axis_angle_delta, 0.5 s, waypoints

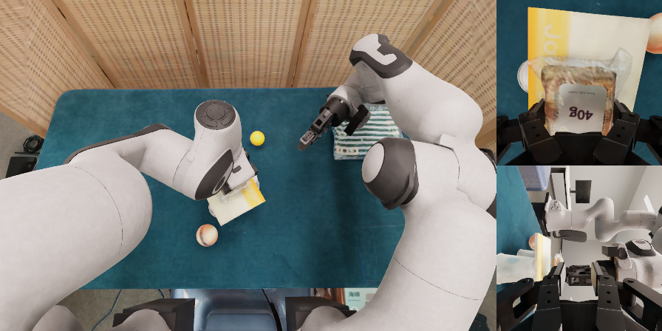R 498 -201 186, -71 71 0, 0 0 100, 30. L 416 20 130, 0 2 -100, -55 83 2, 69. Camera 161 -41 851, 37 0 -93, -1 -100 -1

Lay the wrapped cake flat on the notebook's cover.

right position: 0.0 0.0 0.0; rotation: -0.87 -0.50 -0.01 0.4; gripper: 3.0
left position: 0.0 0.2 -2.4; rotation: -0.46 -0.10 -0.88 2.5; gripper: 8.5
